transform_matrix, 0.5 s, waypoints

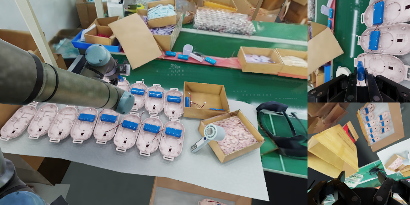R 370 -362 428, 48 -2 -87, 0 100 -2, 87. L 554 626 108, 44 36 -82, -64 -52 -57, 19. Camera 147 1 749, 48 45 -75, 69 -73 1
right matrix: -0.875 -0.004 0.485 0.370 -0.014 1.000 -0.017 -0.362 -0.485 -0.022 -0.874 0.428; gripper: 0.087
left matrix: 0.630 -0.638 0.443 0.554 -0.777 -0.519 0.357 0.626 0.002 -0.569 -0.822 0.108; gripper: 0.019

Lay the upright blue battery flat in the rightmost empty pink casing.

right gripper: 0.088
left matrix: 0.638 -0.633 0.439 0.550 -0.770 -0.519 0.370 0.628 -0.006 -0.574 -0.819 0.067; gripper: 0.000
